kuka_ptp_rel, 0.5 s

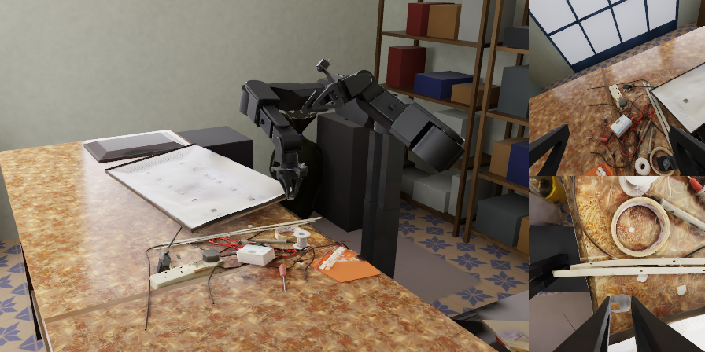R joints -92 -9 103 -83 -94 1 68, 354 186 111, 0 15 -99, 100 2 0, 20. L joints 91 -75 -53 142 63 44 -83, 348 302 419, 93 1 -38, -11 -94 -31, 99. Camera 999 1681 767, -33 -88 -34, -94 35 0

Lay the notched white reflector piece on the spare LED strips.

R: PTP_REL {A1 3.26, A2 -1.47, A3 1.66, A4 1.63, A5 3.16, A6 0.51, A7 -1.10}
R: GRIP(15.8)
L: GRIP(98.9)
